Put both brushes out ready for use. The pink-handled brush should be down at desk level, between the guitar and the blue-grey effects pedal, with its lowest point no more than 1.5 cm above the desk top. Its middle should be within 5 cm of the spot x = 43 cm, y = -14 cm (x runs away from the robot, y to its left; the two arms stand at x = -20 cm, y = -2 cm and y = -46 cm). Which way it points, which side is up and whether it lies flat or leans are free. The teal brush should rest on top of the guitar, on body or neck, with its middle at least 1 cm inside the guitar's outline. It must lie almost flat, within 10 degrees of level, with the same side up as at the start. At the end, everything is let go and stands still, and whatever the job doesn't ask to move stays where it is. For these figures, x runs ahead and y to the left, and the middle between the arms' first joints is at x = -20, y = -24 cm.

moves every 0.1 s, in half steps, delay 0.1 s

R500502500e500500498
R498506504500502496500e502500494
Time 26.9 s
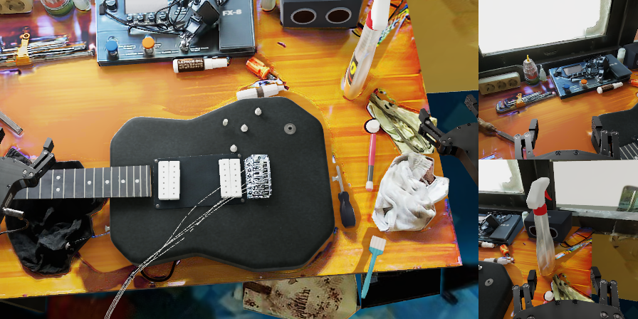C571 R581707345470528591595502531071e574733223 L421708332521527594598501478070e436734212

R496512506501502492500e507498489
R489516507501502488500e509498485
R489520509503502486500e512496479
R483524511503502484500e514496473
R479532510503504482500e517494469
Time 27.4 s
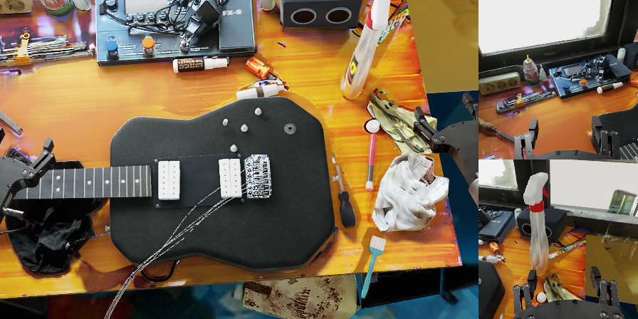C571 R580710347476528593596492527070e576733219 L421708332521527594598501478070e436734212

R473532508505504482500e519492465
R468534503505502484500e521490464
R462534499507502485500e523488462
R456534494509504487500e524486458
R451536488509504489500e524484458
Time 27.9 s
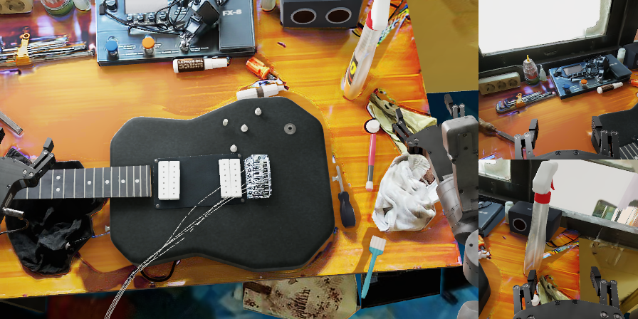C571 R574717349486524596595476520070e581730210 L421708332521527594598501478070e436734212

R448536480509502493500e526480458
R446538469508502497500e526478456
R447540459508506499500e526476454
R448540449508506505500e526474456
R449540442505506508500e526470456
